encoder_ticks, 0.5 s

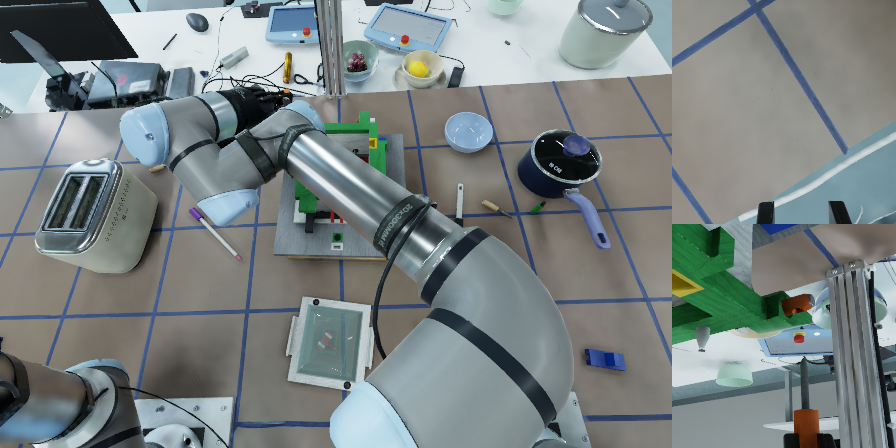R joints 131 -48 59 -129 -146 239, 689 96 320, 73 -47 -50, 54 84 0, 11. L joints 30 -74 -103 -93 90 152, -73 758 337, -1 0 -100, -50 -86 0, 28. Camera 182 -28 795, 41 4 -91, -2 -100 -6
3533,1506,2721,581,383,4763,11,2389,1206,873,989,3074,3774,28

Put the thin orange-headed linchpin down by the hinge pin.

3530,1513,2738,557,385,4767,0,2389,1206,873,989,3074,3774,27
